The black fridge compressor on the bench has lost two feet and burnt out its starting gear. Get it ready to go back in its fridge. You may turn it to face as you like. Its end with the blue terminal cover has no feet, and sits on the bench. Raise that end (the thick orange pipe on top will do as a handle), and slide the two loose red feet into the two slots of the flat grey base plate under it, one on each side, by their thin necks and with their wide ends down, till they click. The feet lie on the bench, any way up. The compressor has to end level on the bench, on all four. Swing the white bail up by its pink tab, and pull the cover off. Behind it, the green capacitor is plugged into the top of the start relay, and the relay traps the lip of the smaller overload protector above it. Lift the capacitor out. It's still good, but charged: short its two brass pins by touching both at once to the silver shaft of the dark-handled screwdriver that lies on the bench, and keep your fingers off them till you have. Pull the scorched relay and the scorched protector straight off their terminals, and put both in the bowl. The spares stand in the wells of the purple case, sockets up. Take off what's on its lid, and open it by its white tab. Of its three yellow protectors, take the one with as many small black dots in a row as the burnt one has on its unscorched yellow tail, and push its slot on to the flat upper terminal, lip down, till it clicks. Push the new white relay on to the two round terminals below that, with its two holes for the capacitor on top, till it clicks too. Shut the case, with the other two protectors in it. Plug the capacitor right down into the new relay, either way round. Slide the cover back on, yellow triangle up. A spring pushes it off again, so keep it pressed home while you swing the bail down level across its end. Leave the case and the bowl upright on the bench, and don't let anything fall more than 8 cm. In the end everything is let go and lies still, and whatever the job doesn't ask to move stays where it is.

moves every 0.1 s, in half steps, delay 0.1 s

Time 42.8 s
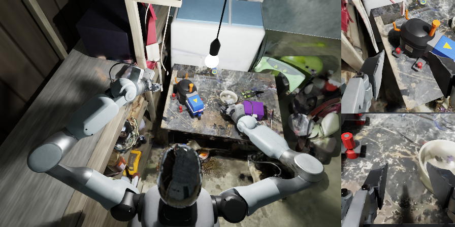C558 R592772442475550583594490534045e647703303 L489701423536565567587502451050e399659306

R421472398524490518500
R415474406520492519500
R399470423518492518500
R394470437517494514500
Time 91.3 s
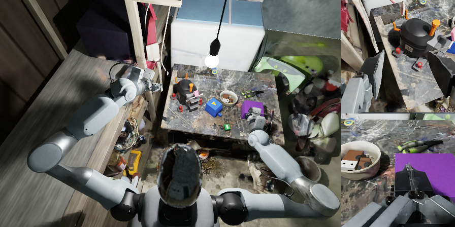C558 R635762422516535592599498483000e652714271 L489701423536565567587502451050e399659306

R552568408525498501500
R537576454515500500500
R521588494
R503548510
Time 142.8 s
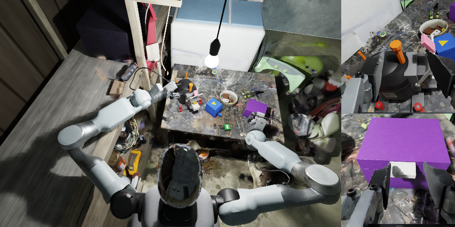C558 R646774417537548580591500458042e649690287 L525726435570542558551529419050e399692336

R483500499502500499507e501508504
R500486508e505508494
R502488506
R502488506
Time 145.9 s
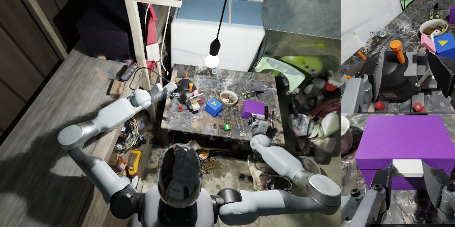C558 R645777419523546586597500474034e652698279 L525726435570542558551529419050e399692336

R501500496500486500490e494474495
R501502496500490500490
R501502498500492500490
R499502498500496500519
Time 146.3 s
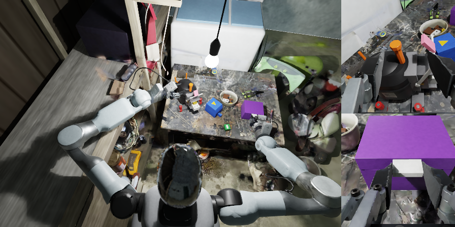C558 R644777419514545588599500484034e651695277 L525726435570542558551529419050e399692336

R499502498498498501519e496484507
R499502498498500501515e496486507
R502502499499500498506
hold
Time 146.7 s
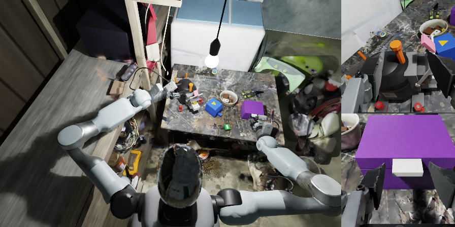C558 R644777419513546588599500486051e650693278 L525726435570542558551529419050e399692336

hold
hold
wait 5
R496476495486500502506
R495452491472500504506
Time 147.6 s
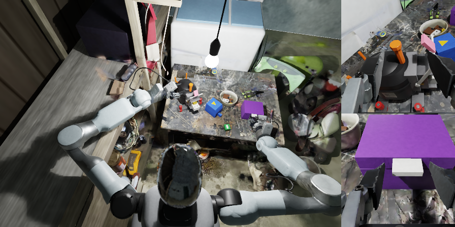C558 R644777418513548587599501485052e650691278 L525726435570542558551529419050e399692336

R475436493466484499505
R458452485462472497500
R449470481462460492500
R436482481462448492500e475460530
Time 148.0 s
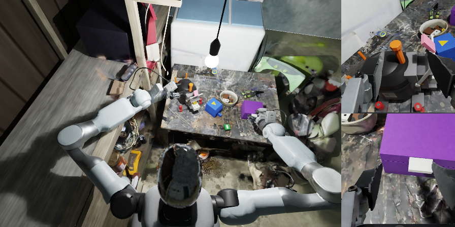C558 R638770415503568574600499496057e644676280 L525726435570542558551529419050e399692336

R439500478463446488500e473466550
R444500485466448485500
R446508486469446478500
R449514488471446473500
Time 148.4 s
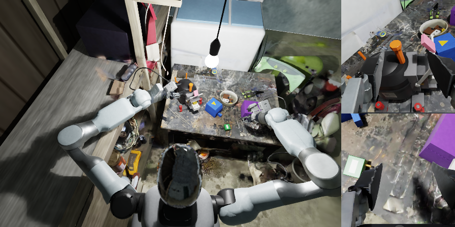C558 R623769410484585550593496537058e637666290 L525726435570542558551529419050e399692336

R451522489473446470500
R452524491477444469500
R456526492478444469500
R457528489480444468500
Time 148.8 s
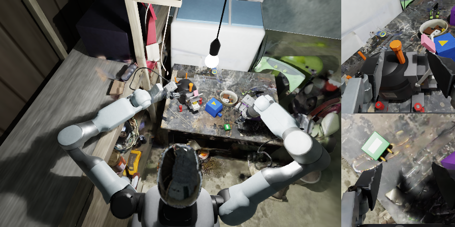C558 R611773407489597523564489576058e621656309 L525726435570542558551529419050e399692336

R458528491482442466500
R457530489482442466500
R456530492482444466500e429500558
R455530490480444466500e432504553
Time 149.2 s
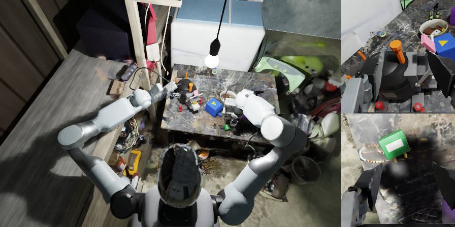C558 R603779405507599509524490596058e604653323 L525726435570542558551529419050e399692336

R455528490482450472500
R462524492485456475500
R482514495492476486500
R493506496499494496500e501504504
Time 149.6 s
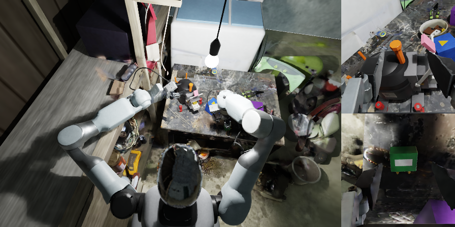C558 R596784404524597503492499600058e592654331 L525726435570542558551529419050e399692336

R504500499e513502496
hold
hold
hold
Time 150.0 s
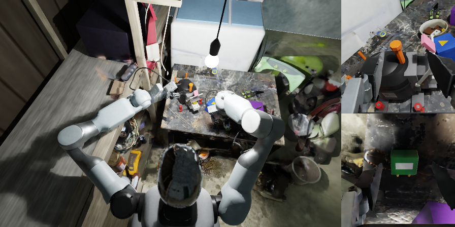C558 R594784403525597503489500599058e592654332 L525726435570542558551529419050e399692336

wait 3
R517522501
R534546501498500501500
R532558497
R523554500e529538521
R509530502500500500470e524524510
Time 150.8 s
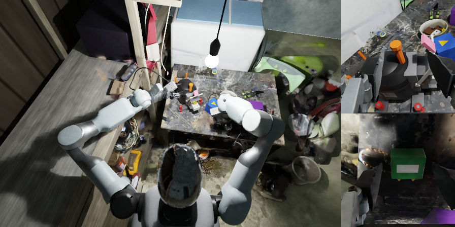C558 R599793403525597502489501599058e595658335 L525726435570542558551529419050e399692336

R500512500501502502470
R497500503500500500477
R499500502500500500488
R499502502500500500488
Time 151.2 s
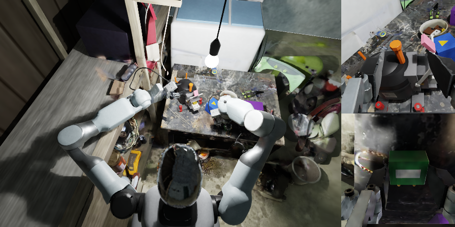C558 R600795403525597502490501599040e597661336 L525726435570542558551529419050e399692336

R499502502500500500488
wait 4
R498472499
R494446500501500504490
R456440506512508521490
R423454506519516538490
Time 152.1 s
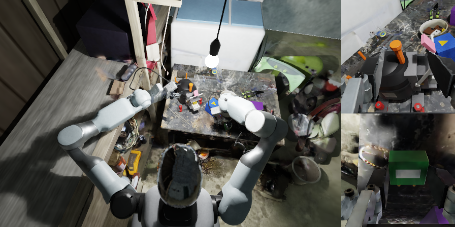C558 R598789404522598503491499600040e599659332 L525726435570542558551529419050e399692336

R401468502520520548490e596508437
R390474501523522552490e609530437
R390474503524524553490
R394472501524524553490
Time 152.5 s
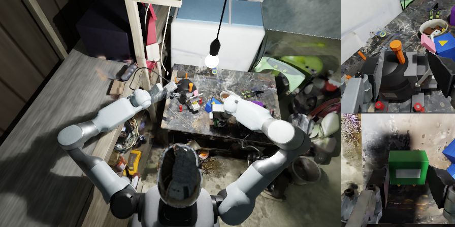C558 R578782406489598518510483598040e617661320 L525726435570542558551529419050e399692336

R413470509526526553490
R426470509523528552490e591578440
R441468513523530550490e585588442
R450466514523532550490
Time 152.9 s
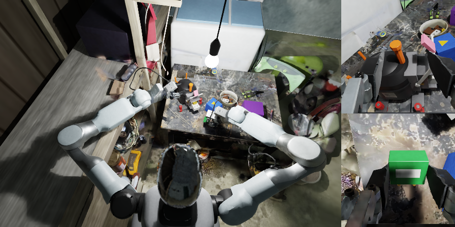C558 R563776409464585538535474590040e633671310 L525726435570542558551529419050e399692336

R461466516523534550490
R470464519522534548490
R479464521520536546490
R484464523520536546490
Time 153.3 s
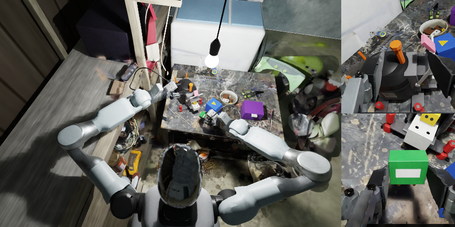C558 R556767415451557566569479570040e645688301 L525726435570542558551529419050e399692336

R486466523520536546490e513556502
R486468525520536546490e504550522
R477482536514526533490
R468498549506514521490
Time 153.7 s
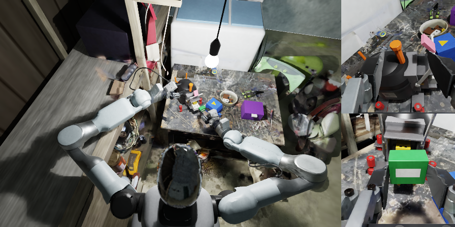C558 R554760422457530585589496546040e646698303 L525726435570542558551529419050e399692336

R469504557505506509490
R477510559
R487506535
R498498513e499510504
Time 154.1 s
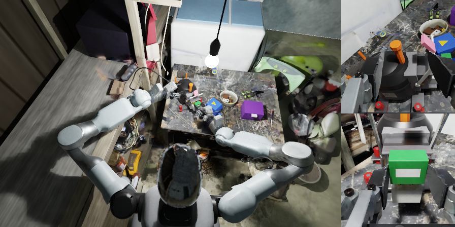C558 R548761431459526588591501542040e641698316 L525726435570542558551529419050e399692336

Re505512494
hold
hold
hold
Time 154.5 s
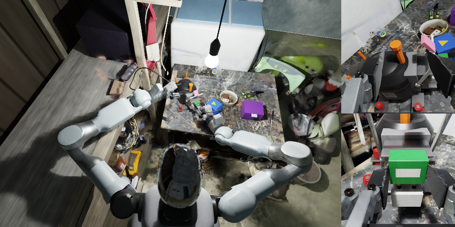C558 R548761433459525588591501542040e640699317 L525726435570542558551529419050e399692336

hold
R501502502
R501506502500498500490
R499510502
R500512500
R498514499
R498516499
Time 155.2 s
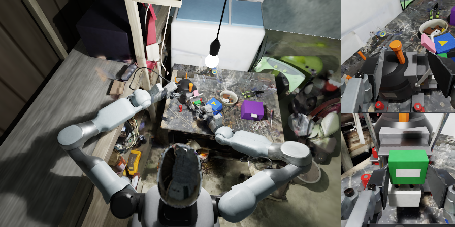C558 R548762433459525588591501542040e640699317 L525726435570542558551529419050e399692336

R498516501
R500518500
R498522501
R498522501
